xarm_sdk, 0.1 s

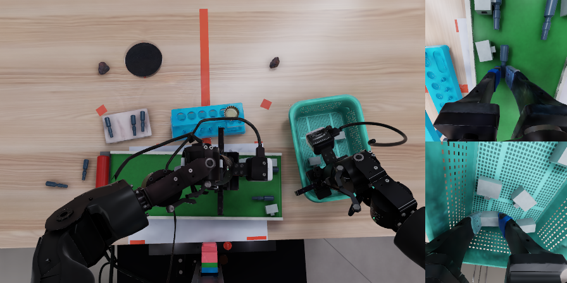R 211 -247 18, 1 1 -100, 37 -93 0, 24. L 225 -48 45, -1 -30 -95, -100 4 -1, 7. Camera 159 3 856, 16 -2 -99, -3 -100 1
right.set_servo_cartesian([210.6, -246.9, 18.4, -179.7, -0.7, 21.6])
right.set_gripper_position(220)
left.set_servo_cartesian([225.2, -47.9, 44.8, -179.6, -17.7, -92.6])
left.set_gripper_position(62)

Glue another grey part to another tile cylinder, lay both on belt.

right.set_servo_cartesian([210.5, -247.3, 18.2, -179.7, -0.6, 21.8])
right.set_gripper_position(120)
left.set_servo_cartesian([222.9, -49.0, 44.1, -180.0, -18.0, -92.5])
left.set_gripper_position(184)
